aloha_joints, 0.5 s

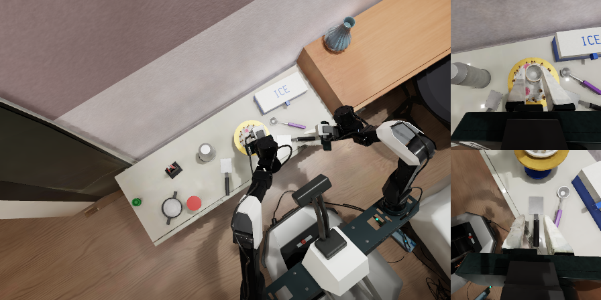R joints 5 82 -36 -24 35 -43, 350 -210 114, 42 64 -64, 84 -55 0, 35. L joints -53 119 -107 -3 42 1, 488 -31 170, 75 -18 -64, -24 -97 0, 28. Camera 350 197 1418, 12 -8 -99, -59 -81 0
[-0.927, 2.077, -1.870, -0.059, 0.728, 0.017, 0.28, 0.088, 1.432, -0.626, -0.416, 0.604, -0.743, 0.34]

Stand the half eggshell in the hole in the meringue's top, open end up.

[-0.933, 2.155, -2.137, 0.284, 0.752, -0.065, 0.24, 0.088, 1.432, -0.626, -0.416, 0.604, -0.743, 0.35]
